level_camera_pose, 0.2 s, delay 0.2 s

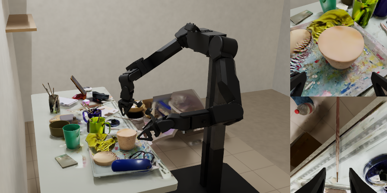R -127 794 1872, -14 99 5, -39 -1 -92, 34. L -14 733 1472, -84 50 22, 26 2 96, 100. Camera 833, 0 34 94, 100 0 0
R468698718486599505461499408034 L496683618416550522526502596100

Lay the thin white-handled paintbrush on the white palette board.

R468699719487599506459500409034
